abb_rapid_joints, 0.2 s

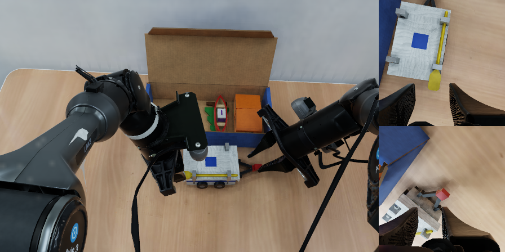R joints -15 107 -59 40 64 8, 305 -91 52, -2 59 -81, -69 -59 -42, 29. L joints -6 90 -51 -22 55 83, 265 65 81, 3 -33 -94, -97 -25 5, 40. Camera -30 23 655, 56 4 -83, 7 -100 0
T_ROB_R: MoveAbsJ [-15.2,107.4,-59.2,39.6,64.3,7.7], vmax, fine, tool0;
T_ROB_R: g_MoveTo 28.7;
T_ROB_L: MoveAbsJ [-5.7,89.5,-51.2,-22.1,55.2,83.4], vmax, fine, tool0;
T_ROB_L: g_MoveTo 40.1;

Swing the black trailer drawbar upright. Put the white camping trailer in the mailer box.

T_ROB_R: MoveAbsJ [-18.1,108.3,-61.9,39.0,67.7,32.5], vmax, fine, tool0;
T_ROB_R: g_MoveTo 33.7;
T_ROB_L: MoveAbsJ [-7.2,88.7,-51.9,-21.4,54.4,65.0], vmax, fine, tool0;
T_ROB_L: g_MoveTo 45.1;
